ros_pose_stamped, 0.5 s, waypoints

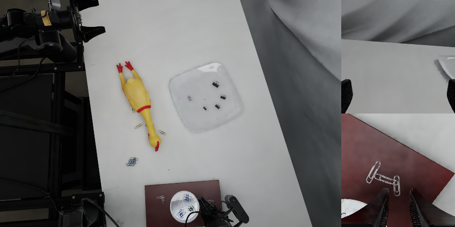R 408 -389 33, 0 0 -100, 35 -94 0, 22. L 182 309 196, 98 5 -18, 6 -100 5, 100. Camera 319 -160 757, 4 19 -98, 98 -21 0
right_pose: {position: {x: 0.4082, y: -0.3891, z: 0.0331}, orientation: {x: -0.984, y: -0.178, z: 0.000, w: 0.000}}
right_gripper: {position: 0.0216}
left_pose: {position: {x: 0.1819, y: 0.3086, z: 0.1962}, orientation: {x: -0.768, y: -0.038, z: -0.640, w: 0.001}}
left_gripper: {position: 0.0997}

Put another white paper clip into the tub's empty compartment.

right_pose: {position: {x: 0.4133, y: -0.3852, z: 0.0198}, orientation: {x: -0.980, y: -0.197, z: -0.001, w: -0.004}}
right_gripper: {position: 0.0213}
left_pose: {position: {x: 0.1819, y: 0.3085, z: 0.1964}, orientation: {x: -0.768, y: -0.037, z: -0.640, w: 0.001}}
left_gripper: {position: 0.0998}
